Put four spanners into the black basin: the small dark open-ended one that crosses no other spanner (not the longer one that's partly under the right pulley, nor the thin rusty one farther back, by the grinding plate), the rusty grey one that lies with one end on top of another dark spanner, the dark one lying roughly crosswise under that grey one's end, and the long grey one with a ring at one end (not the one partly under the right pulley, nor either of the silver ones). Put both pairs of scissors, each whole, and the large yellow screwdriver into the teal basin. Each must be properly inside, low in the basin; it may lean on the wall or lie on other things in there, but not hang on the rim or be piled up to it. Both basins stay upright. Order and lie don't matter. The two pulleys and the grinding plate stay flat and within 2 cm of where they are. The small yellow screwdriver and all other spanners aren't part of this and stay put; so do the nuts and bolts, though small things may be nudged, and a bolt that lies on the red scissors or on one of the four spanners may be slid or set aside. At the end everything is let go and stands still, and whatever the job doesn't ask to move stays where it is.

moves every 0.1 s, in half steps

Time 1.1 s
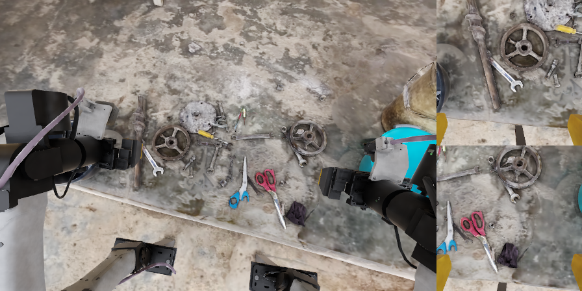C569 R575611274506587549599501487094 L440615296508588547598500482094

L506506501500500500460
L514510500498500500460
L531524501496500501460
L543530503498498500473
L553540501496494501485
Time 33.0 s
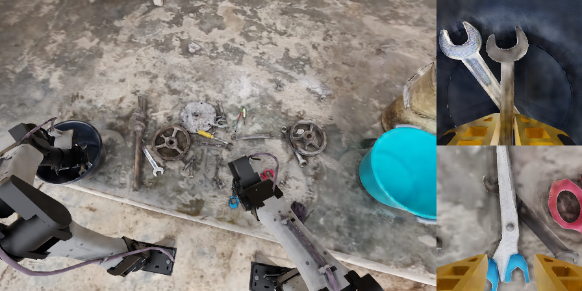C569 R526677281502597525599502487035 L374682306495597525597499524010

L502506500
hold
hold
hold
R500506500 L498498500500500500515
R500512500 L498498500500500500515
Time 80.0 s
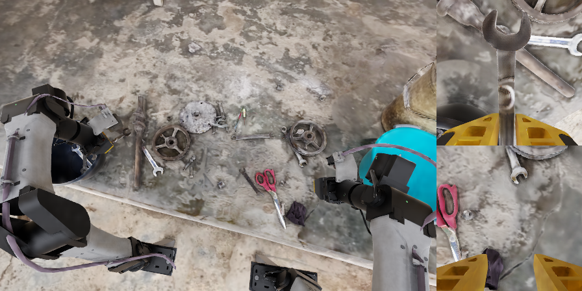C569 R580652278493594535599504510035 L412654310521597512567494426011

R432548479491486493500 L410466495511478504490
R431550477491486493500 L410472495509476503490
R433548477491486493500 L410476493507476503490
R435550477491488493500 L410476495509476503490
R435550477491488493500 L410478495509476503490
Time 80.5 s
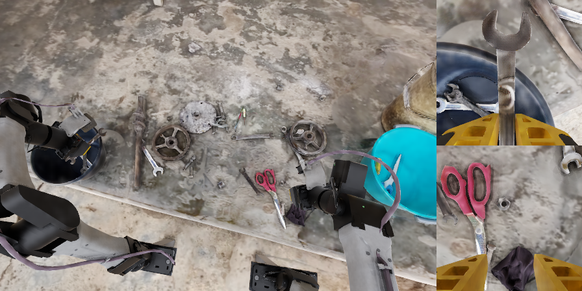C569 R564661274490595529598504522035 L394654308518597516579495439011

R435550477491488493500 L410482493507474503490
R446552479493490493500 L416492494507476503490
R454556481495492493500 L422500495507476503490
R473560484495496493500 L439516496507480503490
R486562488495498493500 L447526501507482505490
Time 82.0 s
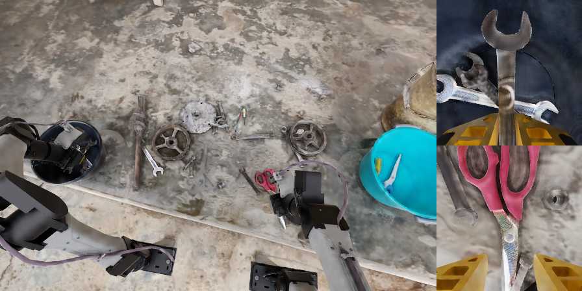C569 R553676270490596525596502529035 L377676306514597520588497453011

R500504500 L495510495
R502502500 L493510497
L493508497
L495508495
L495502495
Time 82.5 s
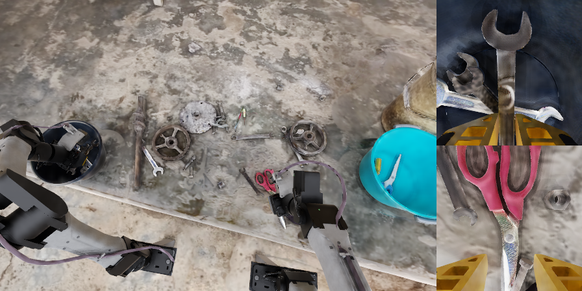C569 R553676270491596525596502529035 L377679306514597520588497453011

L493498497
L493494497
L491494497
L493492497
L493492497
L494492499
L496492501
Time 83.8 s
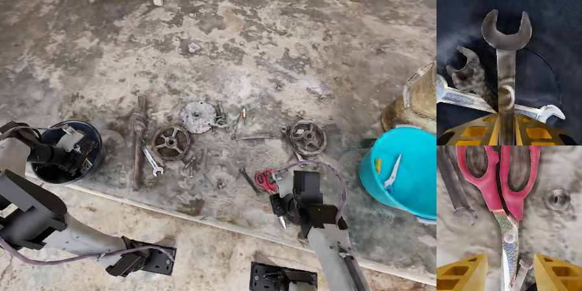C569 R553676270491596525596502529035 L376680306515597521589496454011

L500494502
L498494502
L498494500
L498494502
L498494500
L498494500
L498494500
L498494500
L498494500
L498496502
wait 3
R500506498 L500498500500500502515
R500512498 L500498500500500502515
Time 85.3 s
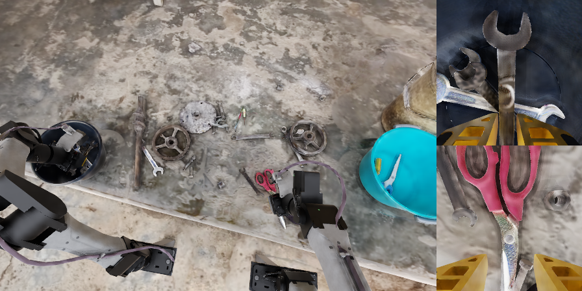C569 R553677270491596525596502529035 L376680306515597521589497454013

R500516498 L500500500500500500511
R500518498 L502504498
R500518498 L502508498
R500518498 L502508498
R500516498 L502508498
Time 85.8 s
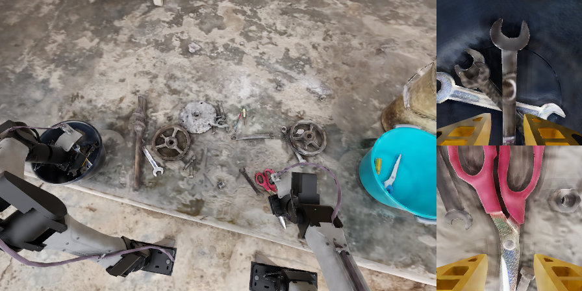C569 R553680270491596525596502529035 L376678306513597522589498454024

R500514498 L502508498
R500516498 L502508498
R500516498 L502506500
R500518498 L502506500
R500518498 L502506500
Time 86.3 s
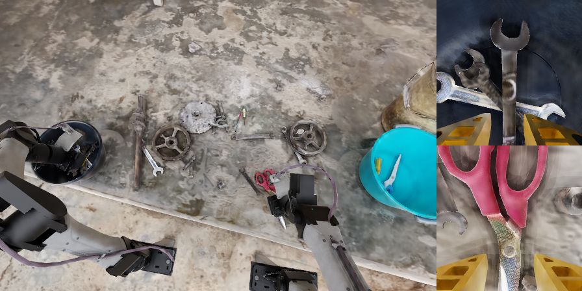C569 R553684270491596525596502529035 L376678306513597522589498454024

R500518498 L500506500
R500516498 L500506500
R500516498 L500506500
R500516498 L500506500
R500500500500500500500 L500500500
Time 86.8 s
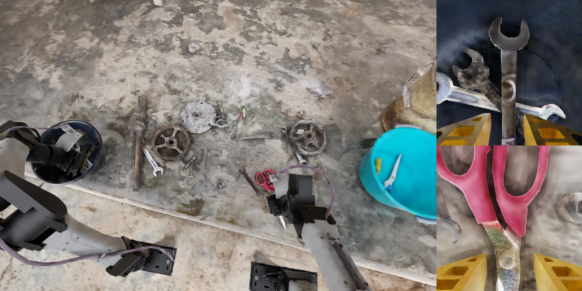C569 R553686271491596527596501529035 L376679306514597522589497454024

R500500500500500500500 L500500500
hold
hold
R500500500500500500464
R500500498500500500464
R500500498498500500477
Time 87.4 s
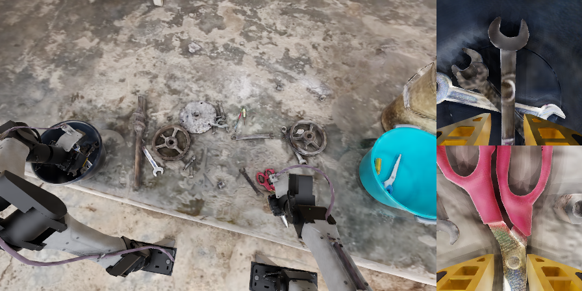C569 R553686272492596527596500529024 L376679306514597522589497454024

R500500498498500500477
R498500498500500500477
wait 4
R498498500
R496494503
R493484505
R491476508
R491472510
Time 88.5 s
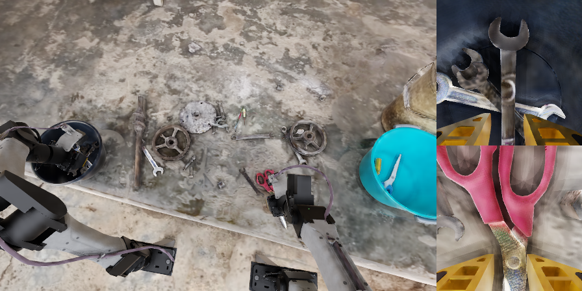C569 R552686270491596525596501529024 L376679306514597522589497454024

R494466515
R497468519508500501490
R498470525510500500490
R498470527510500500490
R498470527510500500490
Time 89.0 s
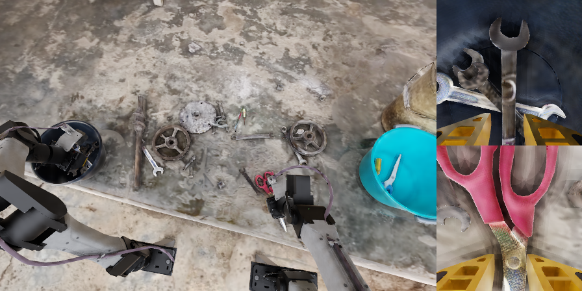C569 R552686269491597522596502529023 L376679306514597522589497454024

R498470527510500500490
R499472529512500500490
R500474526512500500490
R499480520508502501490
R500488512
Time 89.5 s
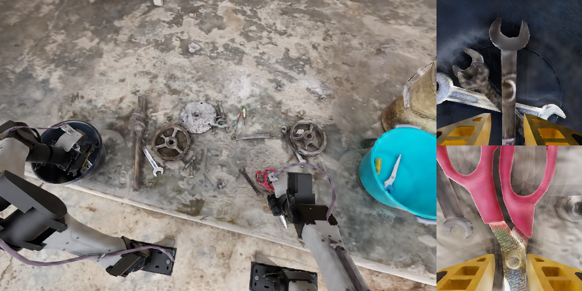C569 R552683272491596526596501529023 L376679306514597522589497454024

R499496506
hold
hold
R500488498 L500486500
R499474496 L500472500
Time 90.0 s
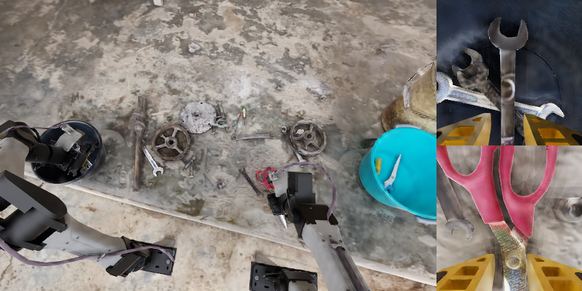C569 R552682271491596526596501528023 L376678306515597521589497454024

R514444500502502500490 L498436502
R527422506506506499490 L498406502
R555410515510512500490 L499384506505500505500
R581408521511516502490 L504376510507502507500
R583422520509516503490 L516400509510504509515
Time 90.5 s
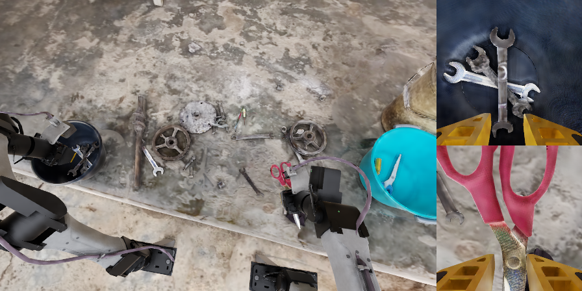C569 R561665273495595529598500519023 L377662305517597519589493455028

R572438518509512503490 L524424512510506509515
R563450514507508503490 L542442509507508505508
R544470507501504504490 L536452510507506505500
R544472511501504506490 L540456509509508507500
R551470512501506506490 L548462508509508505500
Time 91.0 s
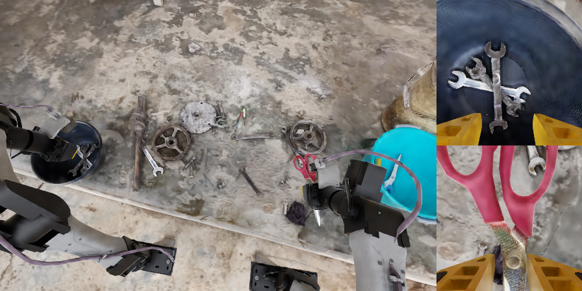C569 R573654275498594534599498511023 L381656307517597519587495452039

R563460514503510506490 L562468506509510503500
R547472512501506506490 L553478501506508501500
R547474512501506506490 L553484499504508499500
R551472512501508506490 L555486501504508499500
R563462514503510506490 L565486501506510501500
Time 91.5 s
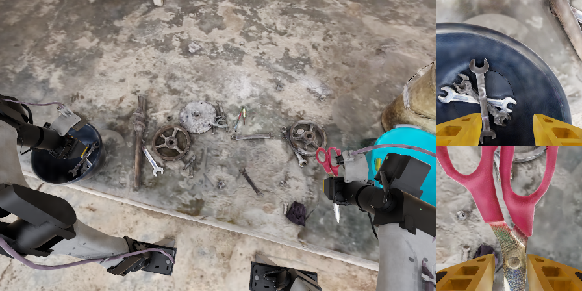C569 R586644277501593537600499500023 L391654309518596520584496446039

R547472512503506506490 L553484501506508501500
R549476512503506506490 L555482499506508501500
R555476511501510508490 L559484500506508499500
R567470515503512506490 L567486501504510499500
R574476516505516505490 L578486503506512499500
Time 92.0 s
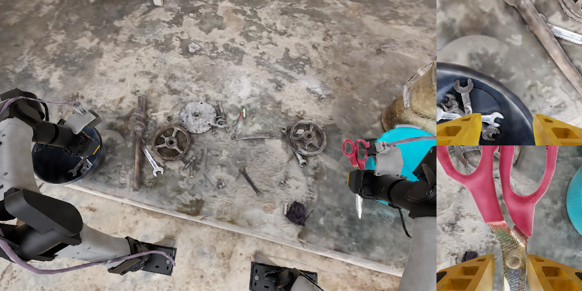C569 R598634280505591540600498491023 L402653311520596520580496440039

R578486517505516505490 L584486502506512499500
R559498512503512508490 L567486499506510499500
R559510512503514508490 L569486500506510497500
R565514513505518507490 L575488501506510497500
R582514517507524507490 L592488503506514497500
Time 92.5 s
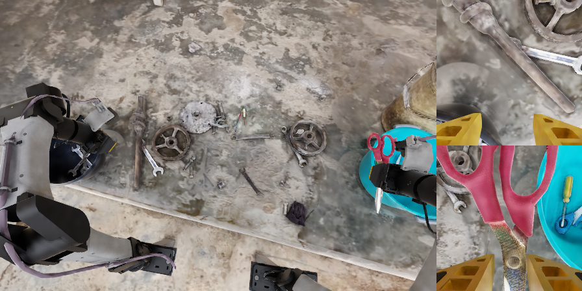C569 R612632282511590542598498480023 L415652313522595520574496433039

R590514519509526507490 L598486502506516497500
R592514519509526505490 L595486500506514497500
R590514517509526505490 L593490500506514497500
R590516517509526505490 L593492500506512497500
R592520517509528505490 L591492499506512497500
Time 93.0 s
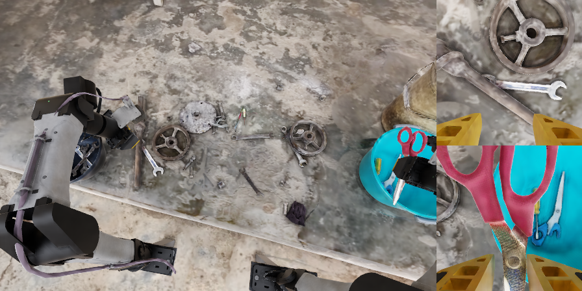C569 R627631285518587545594499465023 L433652316526595519566497425039

R594524515507528503490 L591492499505512495500
R595530512507530503490 L591492497505514495500
R597532510507530503490 L591492497503514495500
R599534508504530501490 L591494497503514495500
R599536508504530501490 L589494501503512495500
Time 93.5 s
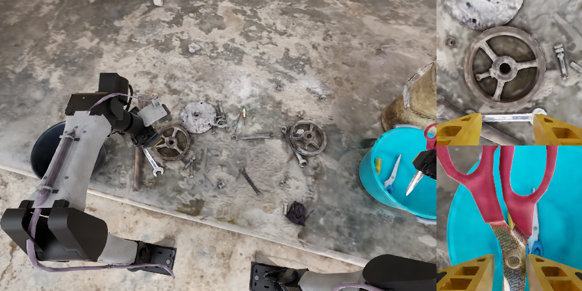C569 R646633290528584547586500449023 L453651318530594518557497418039

R599538508504530499490 L588494505503512495500
R586548504504528501490 L589496509503514495500
R575558499502526502490 L588496516505514495500
R554578493500520502490 L588496516505514495500
R537592492498514502490 L588496516503514495500
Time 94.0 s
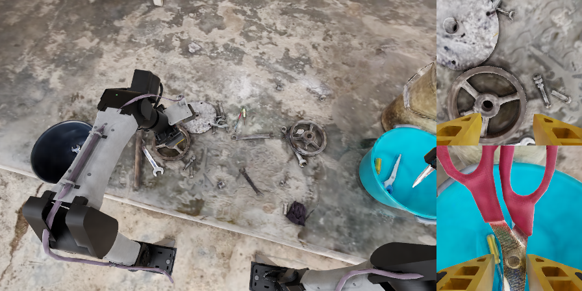C569 R660638294538579548578500438023 L471651320534593515547497412039

R517616483493508509490 L590496515503514495500
R506632477490506512490 L590498515503514495500
R506630477491506510490 L588504514503514495500
R504632475491506510490 L588508514503514493500
R502632473492506512490 L585518512503514493500
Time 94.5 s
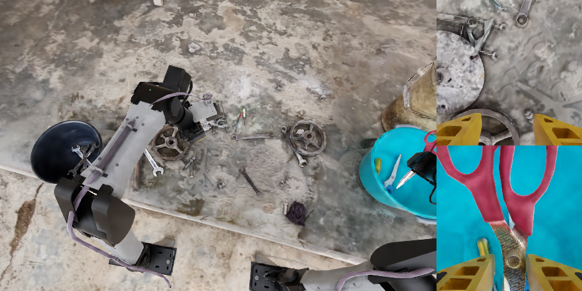C569 R661654294539579548577500437023 L489653323538592512537497407039

R502632473492504512490 L585524512503514493500
R500626474490504512490 L585526510503516495500
R497618472490504512490 L585526510503516495500
R496596474492504512490 L585526510503516495500
R498578474491504510490 L585526510503516493500
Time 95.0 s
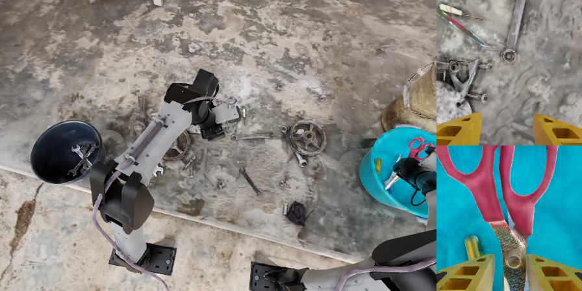C569 R661667294539579547577500436023 L505659325541591509527498404039

R498564476491504510490 L585528512501516494500
R500558476493504509490 L585528510501516494500
R500556476493504509490 L587528510501516494500
R498558476493504509490 L586528506501518494500
R498558476491504510490 L586528506501518494500
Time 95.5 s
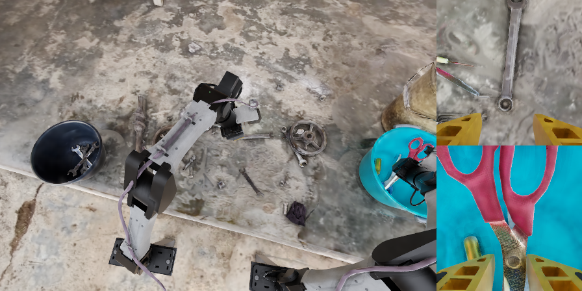C569 R662668294539579547577500436023 L522666329545589505517498401039

R498558476491504510490 L580528503501516496500
R498548478493502509490 L557520500502512498500
R497530484495502505490 L546522498500512498500
R499508494 L538522500502510498500
R500498502 L537526502502510498500
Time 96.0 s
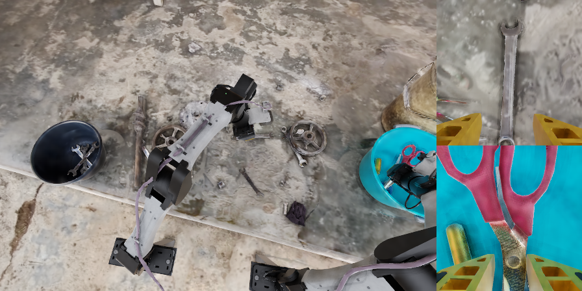C569 R661675291536583544576502435023 L532671330546589503511497401039

R498498502 L530530495502510498500
L521526494502508498500
L515522493502508498500
L508530488498508500500
L508536486496508503500
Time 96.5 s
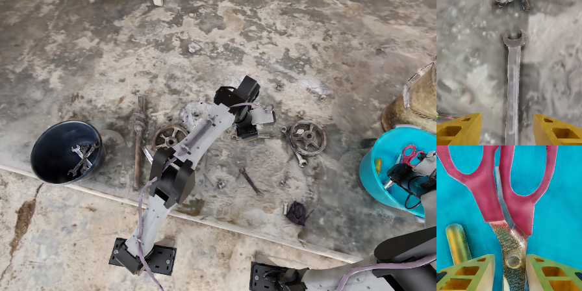C569 R661675291536583543576501435023 L536673331548587504509499400039

L506542485496506503500
L504544485496506503500
L503538483496506503500
L503526483496506503500
L503520483496506503500
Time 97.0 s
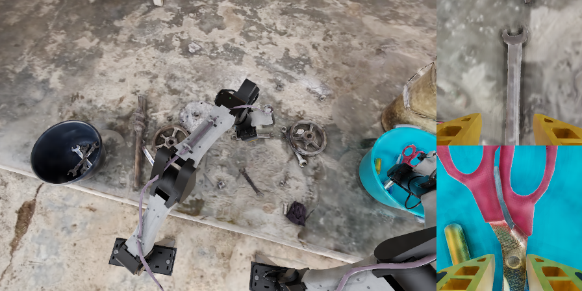C569 R662675290536583543576501434023 L536677331548587503509499400039

L503520483496506503500
L503520483496506503500
L503520483496506503500
L502518486498506502500
L501512492
L500504498
hold
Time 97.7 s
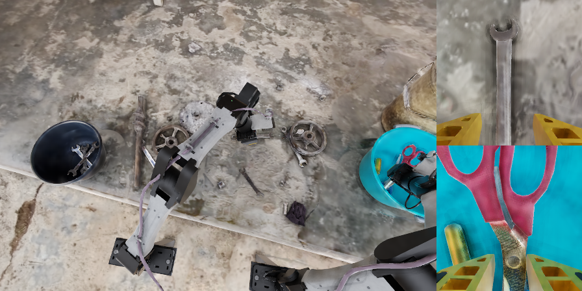C569 R662675290536583543576501434023 L536680329547588500506497400039

hold
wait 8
R500500500502500500515 L500504502
R500500500502500500515 L502510502
R500500500500500500513 L500516500
L499524496
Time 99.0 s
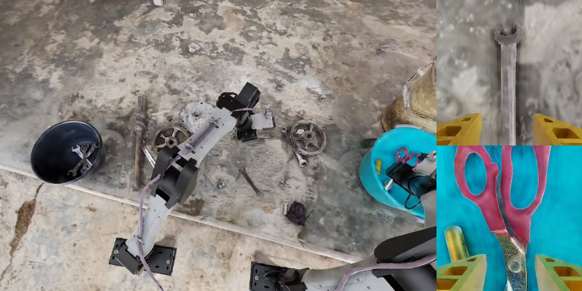C569 R662675291537582544576501434037 L537680330548587502506499400039

L497528494
L497524494
L497526492494498503500
L497528494
L497534492494498503500
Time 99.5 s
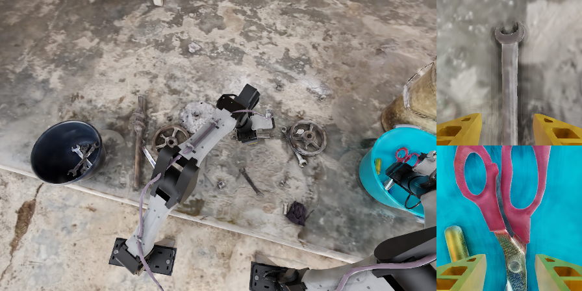C569 R662675291537582544576501434037 L537682331549587503506500400039

L496536490494498503500
L496538490494498503500
L496536490494498503500
L497534492494498503500
L497534492494498503500
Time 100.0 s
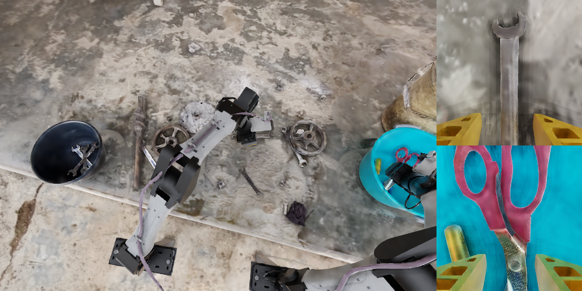C569 R662675290537582543576501434037 L537685330549587503506500400039

L496532490495498505500
L494528491493498505500
L496522490494498503500
L497518492494498503500
L497516492
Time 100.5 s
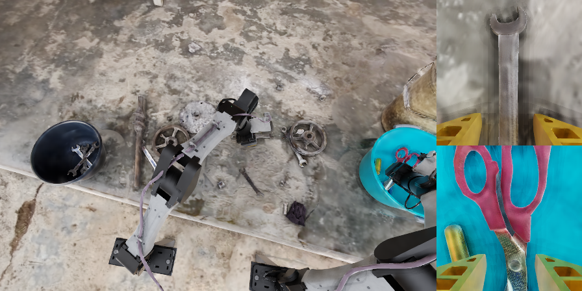C569 R662675290536582543576501434037 L537687330549587502506499400039

L497514492494498503500
L497514492
L497514492
L497514492
L497514494
L500500500500500500500
L500500500
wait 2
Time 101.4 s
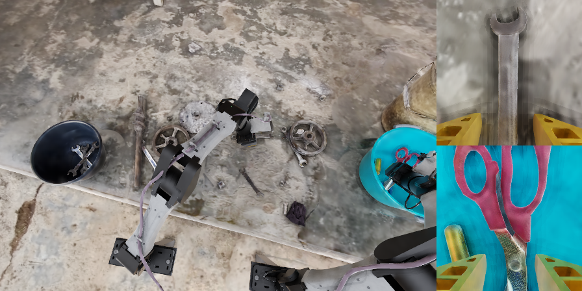C569 R662675290536582543576501434037 L537687330549587502507499400039

L498500498500500500460
L498502498500500500460
L498502500500500502485
L498502498500500502487
L498502500500500502487
L498502500500500502487
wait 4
R500484500 L500498502
R500470500 L501494504
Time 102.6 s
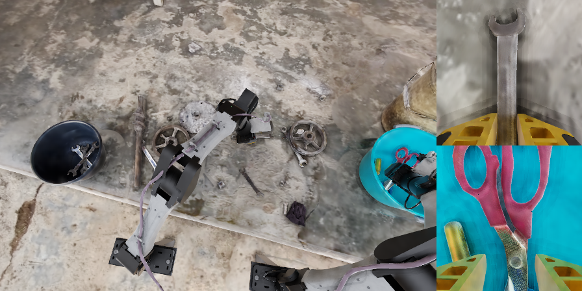C569 R661676290535584542576502434037 L537687330549587502506498400014

R505436503 L503482506
R512400510505500493500 L503470506
R521380515508500488500 L506462509
R521354515512500486500 L495434509506498497490
R516338511512500486500 L487404508508496497490
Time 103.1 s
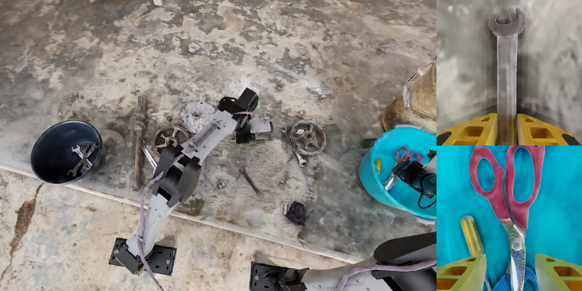C569 R660665289531587539576503434037 L535686328546589497507494400014

R505342503512500486540 L462374504509492494490
R493354495512500486540 L438346506515488493490
R493396495510500488535 L454352516518490489490
R491424493509500490518 L452352526522488486490
R484442489507500493508 L447364521520488486490
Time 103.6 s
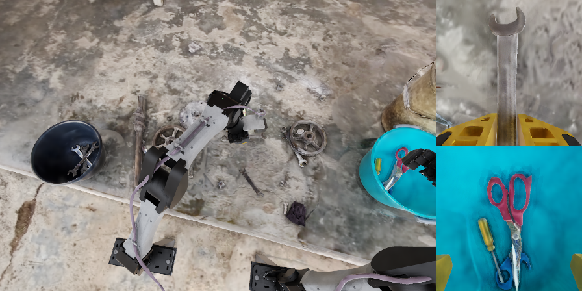C569 R658647288534584542576502435092 L527676325543590497511492401014

R475446482505500493500 L435374509516486489490
R477454486505500495500 L452384514516490489490
R480466487 L452380514518490489490
R482482489 L447378511518490489490
R480488487 L434372505518488489490
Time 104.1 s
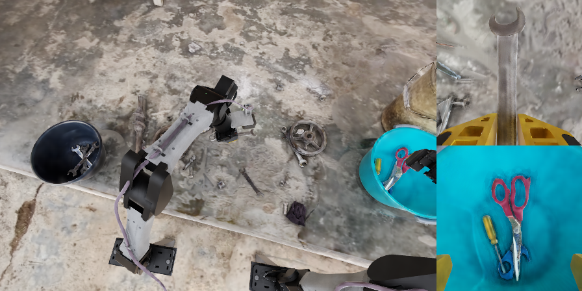C569 R655641285536583543576501435093 L515667323541591499518490402014

R484486491 L449380511520490488490
R489482494 L447380511520490488490
R493484495 L444384505519490491490
R493488495 L433382501517490491490
R493490497 L448392507521492490490
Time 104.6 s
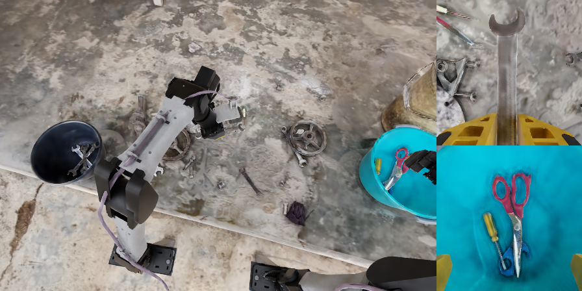C569 R654641285536583543576501435093 L503656322541591502526490404014

R493488497 L446390505523492490490
R495488497 L441390500519492491490
R496492499 L430386496519490493490
L421384501523488492490
L419384502525488492490
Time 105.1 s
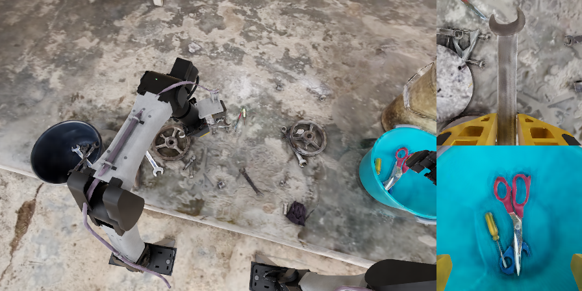C569 R653639284536582543576501435093 L490647321539592504534490407014

L435398499523492492490
L433416497523490494490
L428430494521488494490
L415436490519486495490
L411436491522484496490
